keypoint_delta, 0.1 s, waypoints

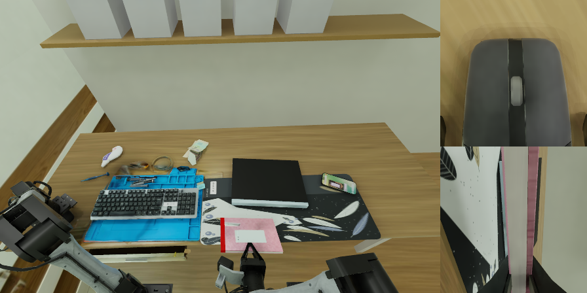R 77 683 168, 3 39 92, 2 -92 39, 11. L -690 791 325, -30 94 17, 50 0 87, 97. Camera 806, -2 75 66, 100 2 0

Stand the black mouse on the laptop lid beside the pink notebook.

R500490498501489505499509497 L500499500504499505499501498
